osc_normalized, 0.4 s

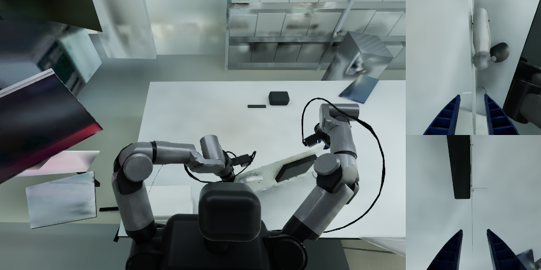R 478 -527 381, 9 -22 -97, 93 36 1, 33. L 305 -78 379, 12 -33 -94, -94 -35 0, 32. Camera -103 23 1306, 56 3 -83, 2 -100 -2

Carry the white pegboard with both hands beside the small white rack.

[0.006, 0.000, -0.081, 0.001, -0.001, 0.004, 0.40, 0.001, -0.001, -0.085, 0.002, -0.009, 0.006, 0.40]
